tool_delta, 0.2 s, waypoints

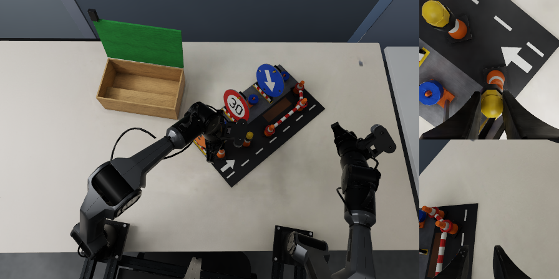R 410 765 251, 29 68 68, 61 42 -67, 21. L 50 854 256, 27 96 -4, -21 2 -98, 20. Camera 970, 1 95 30, 100 -1 0

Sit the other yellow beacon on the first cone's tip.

R500501500500499500499 L504506500498500501480
